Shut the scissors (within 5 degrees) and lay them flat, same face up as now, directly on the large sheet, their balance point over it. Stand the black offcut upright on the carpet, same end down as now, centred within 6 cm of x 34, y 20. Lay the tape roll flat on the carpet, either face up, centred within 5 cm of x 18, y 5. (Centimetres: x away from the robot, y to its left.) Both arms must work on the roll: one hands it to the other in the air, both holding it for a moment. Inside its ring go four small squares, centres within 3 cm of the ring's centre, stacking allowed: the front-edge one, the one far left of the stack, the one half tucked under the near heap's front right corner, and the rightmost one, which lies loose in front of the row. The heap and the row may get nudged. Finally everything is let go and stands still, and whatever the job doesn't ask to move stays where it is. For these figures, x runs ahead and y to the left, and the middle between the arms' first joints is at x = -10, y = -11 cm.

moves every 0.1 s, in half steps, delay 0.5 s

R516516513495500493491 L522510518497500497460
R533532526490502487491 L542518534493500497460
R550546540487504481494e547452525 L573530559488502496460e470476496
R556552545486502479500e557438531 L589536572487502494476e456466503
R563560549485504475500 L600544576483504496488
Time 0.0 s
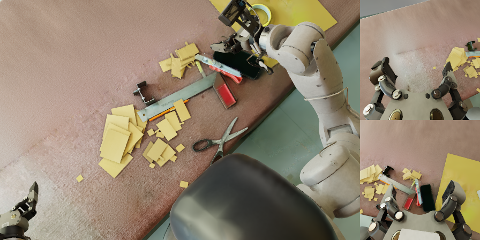C579 R523743360434559546559502581121e608754287 L389735250466556575591499542121e445749152

R560560546483504476500 L605542580483504496500
R559556545485502477500e532438534 L609540585485506496500e457482576
R558554547485502477500e534426538 L607540587487506494500e458478587
R566556548486504473500 L599546581484504495500
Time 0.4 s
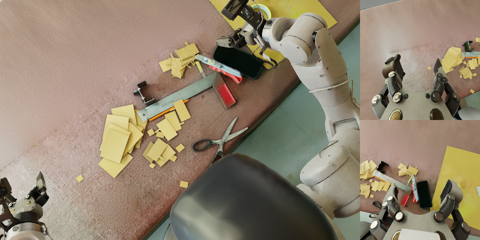C579 R531751366441569541560503580113e613748291 L401741259468563571590498543070e441747155

R563556549485504475500 L603546583484502495500
R559554548485504477500e491452539 L603548583484502495500e476466609
R556552548484504479500e484456541 L599550581484504495500
R562548548485504477500 L594554578485504496500
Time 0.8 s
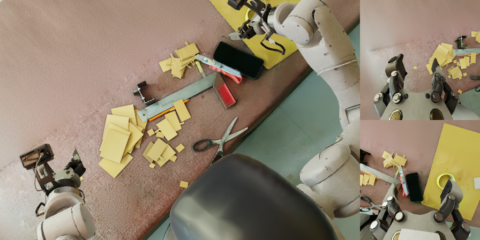C579 R541761374452580535561503579113e618739296 L419749273471570565590499543067e434744165

R556546545485504480500 L596556578485504496500
R535534533490502487500 L598560576485502496500
R518524522492502491500e477484522 L595562577487502497500
R507510511e496474515 L585560566488502496500
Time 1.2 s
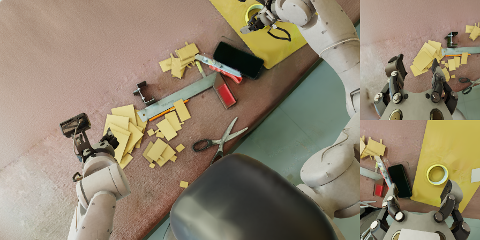C579 R554774384469592524563501578113e617730304 L441760291475580555590499543067e431740189

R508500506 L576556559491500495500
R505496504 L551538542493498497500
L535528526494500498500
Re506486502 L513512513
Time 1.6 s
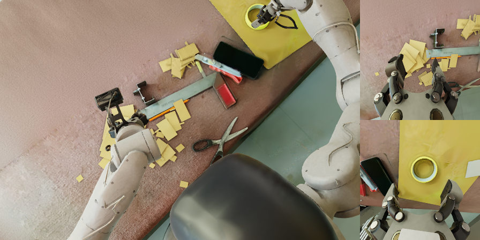C579 R562782390479596517564500576113e612727309 L460772306478585548591500542067e437738208

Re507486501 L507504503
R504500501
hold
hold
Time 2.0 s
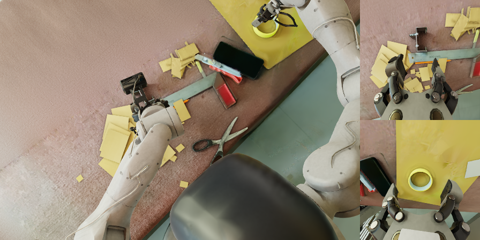C579 R563782391481597517565500576113e611725311 L471780315480588543591500542067e447739218

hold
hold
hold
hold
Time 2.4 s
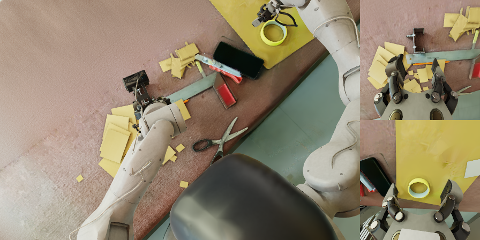C579 R563782391481597517565500576113e612723311 L472780316480588543591500541067e449739220

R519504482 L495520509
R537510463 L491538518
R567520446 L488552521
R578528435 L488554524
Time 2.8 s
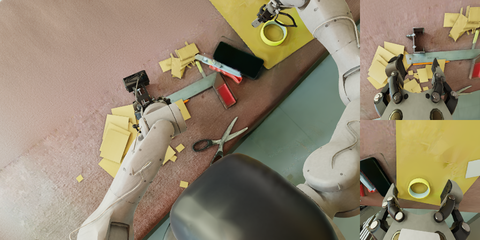C579 R563782391481597517565500576113e613723311 L472781316480588543591500541067e449739220

R559550455499500494500 L491542518
R535568479499498492500 L493530512
R504562495 L497514507500498500460
R494548498 L499506502500498500460
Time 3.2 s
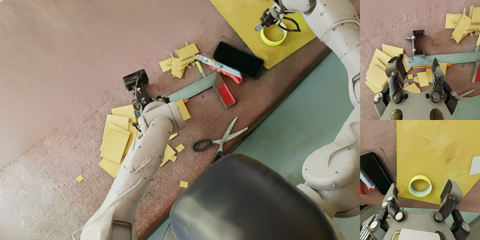C579 R568784385478596517565502576113e620719308 L470786319480588543591500541067e452741220

R492522501499500502460 L499500502500500500468
R494508498499500502460 L499500502500500500484
R498502499500500500471 L499500502500500500484e510508498
R500502500500500500483 L498500499500500500484e508508496
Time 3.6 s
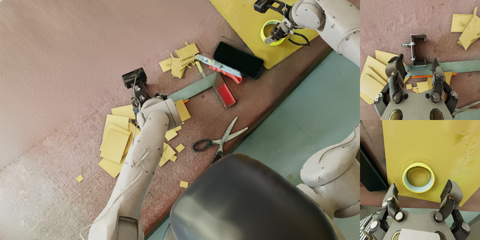C579 R575792380480596518565499576113e627712304 L469793322480588543591500542061e455742221

R500502500500500500483
R498502499500500500483
hold
R492474494 L494472495
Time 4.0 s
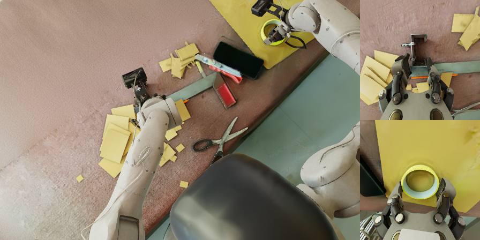C579 R574797380480597517565500576090e625716304 L469793322480588543591500542040e456742221

R486446486 L488444490
R466418470495500506490 L458428466503510503490
R448410453488500511490 L435432437503518503490
R424430431477498522490 L411464413502522501490
R409454419469500529490 L407486405503526500490
